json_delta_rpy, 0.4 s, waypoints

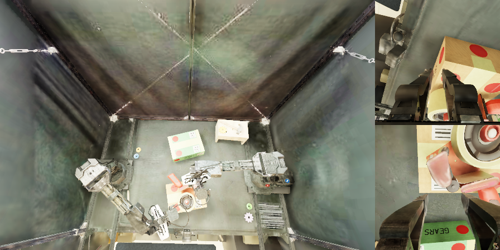R -62 -40 189, -21 -1 -98, -26 96 5, 45. L -238 106 128, 12 -36 -92, 89 45 -6, 12. Camera -175 8 1137, 44 0 -90, 2 -100 1

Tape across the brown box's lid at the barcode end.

{"right": {"position": {"x": -40.1, "y": 21.7, "z": 0.9}, "rotation": {"roll": 0.9, "pitch": -5.5, "yaw": 10.1}, "grip": 0.81}, "left": {"position": {"x": -6.5, "y": 6.8, "z": -2.2}, "rotation": {"roll": -3.1, "pitch": -1.7, "yaw": -18.0}, "grip": 0.00}}
